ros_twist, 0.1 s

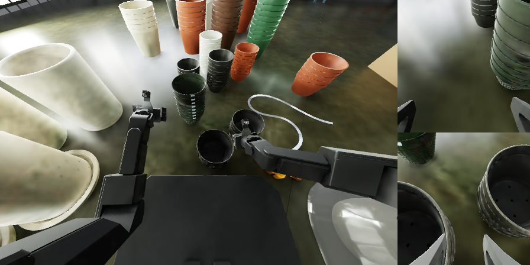R 501 -174 247, 69 15 -71, 23 -97 2, 40. L 612 263 330, 85 7 -52, 0 -99 -14, 99. Base. Camera 218 24 768, 50 1 -86, 1 -100 -1

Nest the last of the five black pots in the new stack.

right_twist: {linear: {x: -0.017, y: 0.028, z: -0.002}, angular: {x: 0.00, y: 0.00, z: 0.00}}
right_gripper: {position: 0.042}
left_twist: {linear: {x: 0.000, y: 0.000, z: 0.000}, angular: {x: 0.00, y: 0.00, z: 0.00}}
left_gripper: {position: 0.099}
cmd_vel: {linear: {x: 0.000, y: 0.000}, angular: {z: 0.00}}
